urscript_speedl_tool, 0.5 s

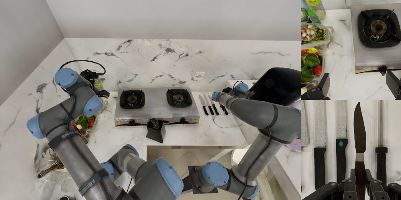R 693 917 708, 5 98 20, 100 -5 1, 17. L -294 571 497, 2 88 47, 100 -2 1, 88. Camera 992, 2 77 64, 100 -2 0

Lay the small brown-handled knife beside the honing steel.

speedl(in_tool([-0.014, 0.009, 0.080, 0.00, 0.00, 0.00]), a=5) # right
rq_move(167) # right
speedl(in_tool([0.000, 0.000, 0.000, 0.00, 0.00, 0.00]), a=5) # left
rq_move(0) # left
